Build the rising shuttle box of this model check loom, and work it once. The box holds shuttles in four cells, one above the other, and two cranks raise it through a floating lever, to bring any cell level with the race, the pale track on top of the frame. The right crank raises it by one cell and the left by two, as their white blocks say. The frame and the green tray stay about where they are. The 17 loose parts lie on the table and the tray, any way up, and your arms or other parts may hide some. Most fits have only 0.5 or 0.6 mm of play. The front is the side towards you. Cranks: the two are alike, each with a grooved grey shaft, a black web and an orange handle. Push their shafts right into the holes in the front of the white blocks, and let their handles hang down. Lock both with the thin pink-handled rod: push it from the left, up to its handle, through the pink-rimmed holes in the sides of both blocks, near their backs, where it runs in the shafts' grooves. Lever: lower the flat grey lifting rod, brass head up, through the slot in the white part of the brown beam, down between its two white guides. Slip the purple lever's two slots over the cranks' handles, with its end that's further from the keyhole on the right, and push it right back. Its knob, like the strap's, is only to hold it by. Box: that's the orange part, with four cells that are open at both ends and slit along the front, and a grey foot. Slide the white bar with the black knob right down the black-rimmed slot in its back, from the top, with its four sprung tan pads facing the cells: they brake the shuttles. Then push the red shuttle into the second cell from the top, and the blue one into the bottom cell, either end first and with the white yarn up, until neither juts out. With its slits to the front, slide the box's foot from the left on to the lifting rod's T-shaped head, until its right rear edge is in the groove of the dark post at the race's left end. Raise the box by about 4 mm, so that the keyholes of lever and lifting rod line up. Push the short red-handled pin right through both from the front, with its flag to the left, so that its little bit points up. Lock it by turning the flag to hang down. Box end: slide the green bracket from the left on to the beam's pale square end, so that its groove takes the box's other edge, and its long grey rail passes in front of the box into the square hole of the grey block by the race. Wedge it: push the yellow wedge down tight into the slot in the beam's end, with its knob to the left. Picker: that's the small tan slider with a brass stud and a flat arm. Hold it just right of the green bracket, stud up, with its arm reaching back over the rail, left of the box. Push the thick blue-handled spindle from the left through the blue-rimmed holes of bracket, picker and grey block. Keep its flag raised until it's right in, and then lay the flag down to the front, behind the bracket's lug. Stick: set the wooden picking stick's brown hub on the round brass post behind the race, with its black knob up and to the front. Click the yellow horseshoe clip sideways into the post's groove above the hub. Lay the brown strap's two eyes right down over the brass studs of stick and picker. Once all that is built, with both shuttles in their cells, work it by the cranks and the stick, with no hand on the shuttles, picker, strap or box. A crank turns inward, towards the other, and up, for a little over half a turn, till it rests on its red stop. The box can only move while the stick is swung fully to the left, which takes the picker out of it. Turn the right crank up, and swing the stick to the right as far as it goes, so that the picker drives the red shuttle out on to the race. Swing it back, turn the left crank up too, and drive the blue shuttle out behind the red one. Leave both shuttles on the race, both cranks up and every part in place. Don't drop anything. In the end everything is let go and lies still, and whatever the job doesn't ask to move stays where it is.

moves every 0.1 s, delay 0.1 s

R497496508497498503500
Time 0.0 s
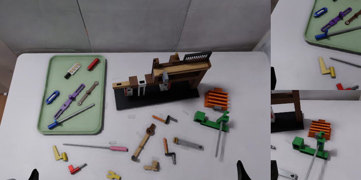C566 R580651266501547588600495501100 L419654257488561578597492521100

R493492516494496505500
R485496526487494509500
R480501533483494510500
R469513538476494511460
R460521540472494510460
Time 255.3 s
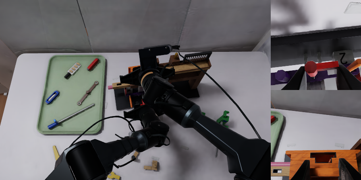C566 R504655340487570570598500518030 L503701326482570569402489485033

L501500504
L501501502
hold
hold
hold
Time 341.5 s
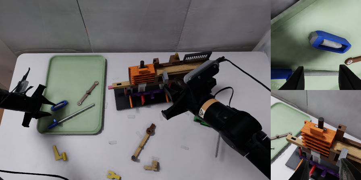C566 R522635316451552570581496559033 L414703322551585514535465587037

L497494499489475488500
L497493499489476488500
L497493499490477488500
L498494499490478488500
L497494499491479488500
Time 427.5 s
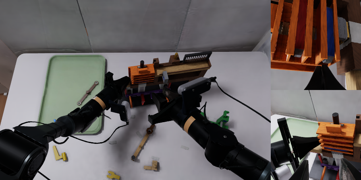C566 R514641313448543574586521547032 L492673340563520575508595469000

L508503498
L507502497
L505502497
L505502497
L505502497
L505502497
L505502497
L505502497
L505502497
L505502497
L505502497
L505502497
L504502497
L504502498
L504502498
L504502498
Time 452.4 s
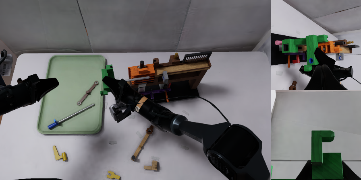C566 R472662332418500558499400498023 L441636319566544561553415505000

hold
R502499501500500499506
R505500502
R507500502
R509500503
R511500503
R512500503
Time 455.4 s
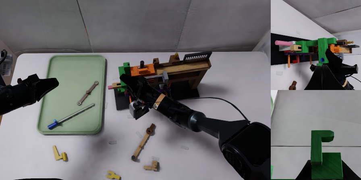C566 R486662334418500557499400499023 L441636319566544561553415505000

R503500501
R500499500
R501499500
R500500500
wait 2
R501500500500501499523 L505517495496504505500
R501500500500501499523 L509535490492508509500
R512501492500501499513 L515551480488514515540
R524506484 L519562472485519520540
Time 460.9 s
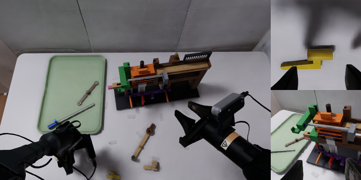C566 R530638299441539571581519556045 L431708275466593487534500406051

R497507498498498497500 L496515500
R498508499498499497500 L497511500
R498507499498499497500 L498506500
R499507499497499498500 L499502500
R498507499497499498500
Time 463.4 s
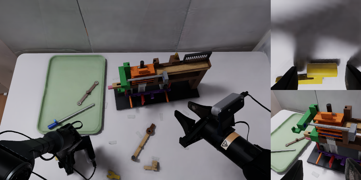C566 R530638299441539571580519556045 L429713275466593487536500407051

R498507499498498497500
R498507499498499498500
R497507499498498497500
R497507499497499498500
R498507499498499498500
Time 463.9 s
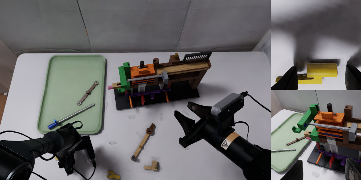C566 R530638299441539571580519557045 L429713275466593487536500407051

R498507499498499498500
R498507499498499498500 L499501499499500501460
R498506499498499498500 L499501499499500501460
R498506499498499498500 L500501499499499500464
R498506499498499498500 L501501497499499500472
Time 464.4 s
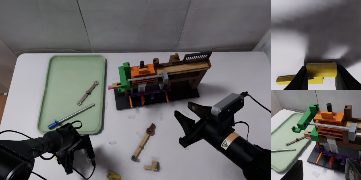C566 R530639299441539571580519556045 L429713276465593488535501406029

R498506499498499497500 L501501498499499500472
R498506499498498497500 L502502498499499500472
R498506499498498498500 L504485499500500499490
R497506499498498497500 L507469500
R498506499498499498500 L522456497501504493490
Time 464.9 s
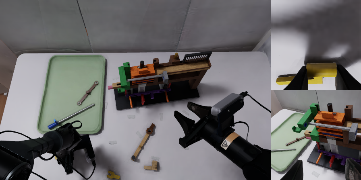C566 R529638299441539570580519557045 L429712276466593488536501407029

R499507500498499497500 L537450495502508487490
R498506499498499497500 L557463502498510482490
R498506499498499497500 L568478509494511481490
R498506499498499498500 L576487516492511480490
R498506499498499498500 L579491516491511479490
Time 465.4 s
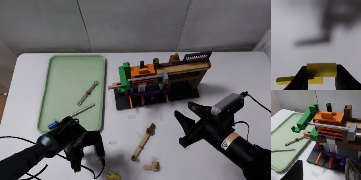C566 R530639299441539571581519556045 L447699279483598490526495403029

R497506499498498498500 L581491514491511479490
R497506499498498498500 L582491512491512478490
R497506499498498498500 L583490510491513478490
R498506499498499498500 L584489509492514477490
R498507499498499497500 L584488506493514476490
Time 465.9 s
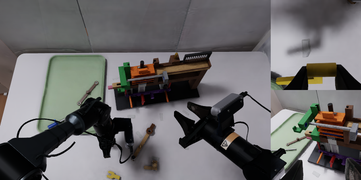C566 R529638299440539570580519557045 L479698288510598481508480402029

R498506499498499498500 L585487504493514475490
R498506499498499498500 L585485501494515474490
R498506500498499497500 L585483498495516473490
R498506499498499497500 L585480495496516472490
R498506499498499498500 L585478493496517471490
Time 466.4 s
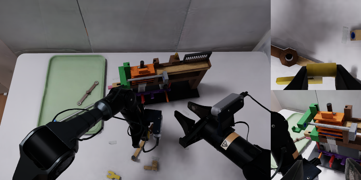C566 R530639299441539571580519556045 L512697293537588471483476404029

R498506499498499498500 L585475490497517469490
R498506499498498498500 L584473487498517467490
R497506499498498498500 L581472485499516465490
R497506499498498498500 L579471483500516464490
R498506499498499497500 L564487492500512469490
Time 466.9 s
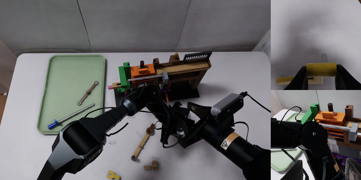C566 R529638299440539570580520557045 L545693293563567461457488410029

R499507500498499497500 L550501501500507475490
R499507500498499498500 L529514505500503485490
R498506499498499498500 L516520506500502491490
R498506499498499497500 L509515503500501494490
R499507500498499498500 L507509502501501495490
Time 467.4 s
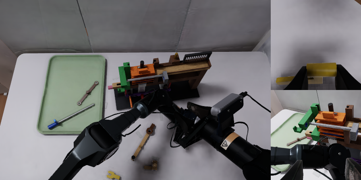C566 R529638299441539570580519557045 L559703294574552457450498413029

R498507500498499498500 L506498501501501495490
R498506499498498497500 L506490501501501495490
R498506499498499497500 L505489500500500496490
R498507500498499497500 L505489499500500497490
R498506500498499498500 L504489499
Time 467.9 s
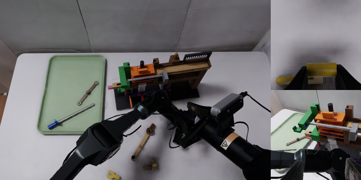C566 R529638299441539570580519557045 L560706295575551457450500414029

R498506499498499498500 L504489499
R498506499498499498500 L504489499
R498506499498499498500 L504489499
R498506499498499498500 L504489499
R498506499498499498500 L504489499
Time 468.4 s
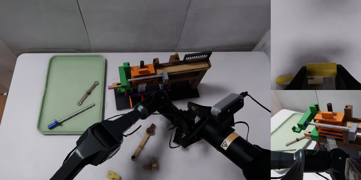C566 R530639299441539571580520556045 L560706295575551457450500413029

R498506499498499498500 L503490500
R498506499498499497500 L503490500
R498506499498498497500 L502492500
R498506499498499498500 L502492500
R498506499498498497500 L502492500
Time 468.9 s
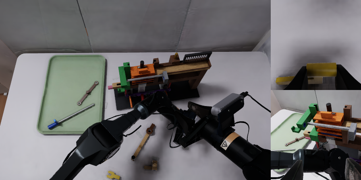C566 R530639299441539571580519556045 L560706295575550457450500413029

R497506499498498498500 L502492500
R497506499498498497500 L502492500
R498506499498499498500 L502492500
R498506500498499498500 L501493499
R498506500498499498500 L501495499
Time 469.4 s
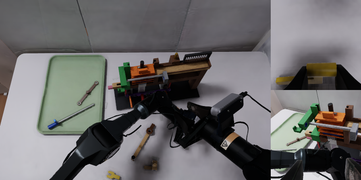C566 R529638299441539570580519557045 L560705295576550457451501413029

R498506499498499498500 L500496499
R498507499498499497500 L500497499
R498506499498499498500 L500498499
R498506500498499498500 L500498499
R498506500498499498500 L499498498
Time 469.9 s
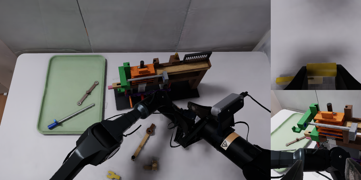C566 R530639299441539571580519556045 L561705295576549458451501413029

R498506499498499497500 L499499498
R498506499498498497500 L499499498
R498506499498499498500 L499499498
R498506499498498497500 L499499498
R498506499498499498500 L499499498
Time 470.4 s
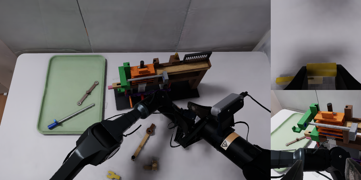C566 R529639299441539571580519557045 L561704295576549458451501413029

R498506499498499497500 L499499498
R498506499498499498500 L500502498501501500490
R498506499498499498500 L500505497
R498506499498498498500 L500508497501501499490
R498506499498498498500 L500511498
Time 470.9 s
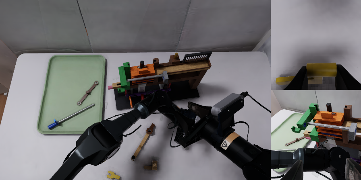C566 R530639299441539571580519556045 L561704295576549458450502413029

R497506499498498498500 L500511498
R498506500498499498500 L500511499
R499507500498499497500 L500509499
R499507500498499497500 L500508499
R499507500498499497500 L500507499
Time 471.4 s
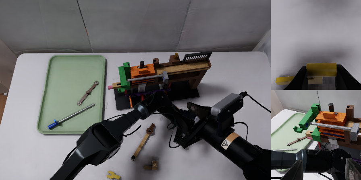C566 R529638299440539570580520557045 L561705295576548457449503414029

R499507500498499497500 L500507499
R499507500498500498500 L500507500
R499506500498500498500 L500507499
R499506500497500498500 L500507499
R498506499498499498500 L500507499
R498506499498499498500 L500507499
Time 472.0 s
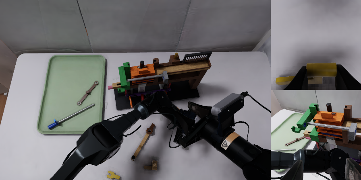C566 R530639299441539571580519556045 L561705295576548457449503414029

R498506499498499498500 L500507499
R498506499498499498500 L500507499
R498505499498499498500 L500505499
R497506499498499498500 L500503499
R497506499498499498500
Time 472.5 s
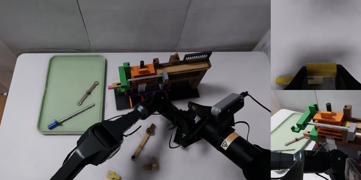C566 R530639299441539571581519556045 L561707295576549458450503413029

R497505499498498498500
R497505499498498498500
R497505499498498498500
R498506499
R498506500
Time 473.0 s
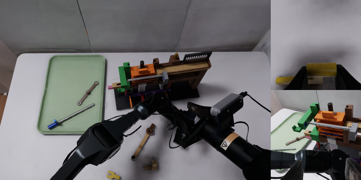C566 R529639299441539570580518557045 L561707295576549458450503413029

R499506500
R499506500
R499506500
R499506500
R500495503496501499500 L500501500501500500514
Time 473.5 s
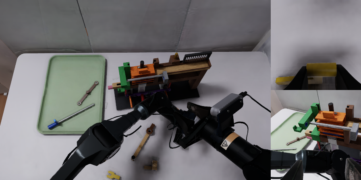C566 R529639299440539570580519557045 L561707295576549458450503413029

R502485505494502500500 L500501500501500500513
R504469507492502503500 L488490506501501500510
R506458507491502504500 L476478513501502500500
R504458502492499504500 L470480515500498509500
R502461498492498503500 L467486516499494519500
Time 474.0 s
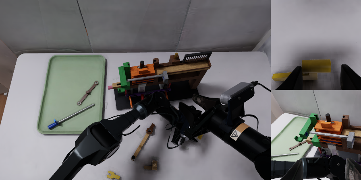C566 R531627301441541570581525553045 L557705295575550457449502414041

R500479497494497501500 L471498511498489527500
R499493498496498500500 L476507506499486531500
R498503500497499499500 L479509509501482531500
R497504501 L480508513503479530500
R498503501 L481501520506476526494
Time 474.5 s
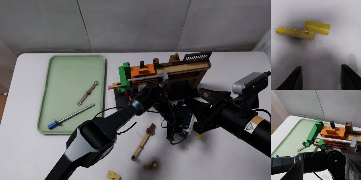C566 R532618301439543567579530553045 L547706299558574467466485407041

R498503501 L481496525509474524494
R498502501 L483488530512471520500
R497502500 L484482533514470516500
R497502500 L487477533516469512500
R497502501 L489475532517468509500
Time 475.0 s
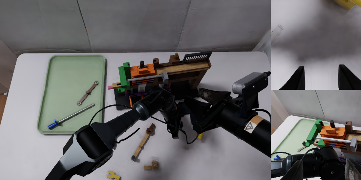C566 R532618301440543567580531552045 L540704307538592494506491401036

R498502501 L493475528517468505500
R497502501 L496476524517469502500
R497502500 L502479517516470499500
R497502500 L507480512516471496500
R497502500 L512483504515474493500
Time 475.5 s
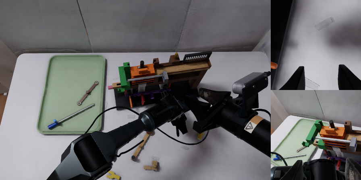C566 R532618301440543567580531552045 L538698315524593527546514412036

R497502500 L516486499514476490500
R497502500 L520490491512479488500
R497502501 L524493485511481486500
R497502501 L527497478509483484500
R497502500 L529501473508485482500
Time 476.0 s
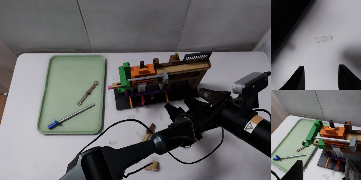C566 R532619301440543567580531552045 L546696310522584549572520434036

R498502500 L529505468506488482500
R498502501 L529506465505490481500
R497502500 L527504466504492482500
R497502500 L525502468502494483500
R497502500 L516499482502496488500
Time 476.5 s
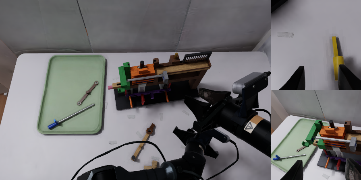C566 R532619301440543567580531552045 L557699296531574560585507447036

R497502500 L508498494501498493500
R497502500 L503497503502499497500
R498502501 L501496506
R497502500 L501496505
R497502500 L501496505
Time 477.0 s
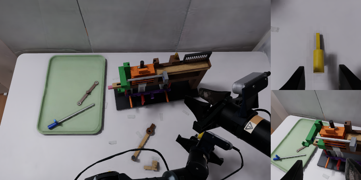C566 R532619301440543567580531552045 L560700291535571561586501449036

R497502500 L501496505
R498502500 L501496505
R497502500 L501496505
R497502500 L501497504
R498502500 L500498504
R498502500 L500498503
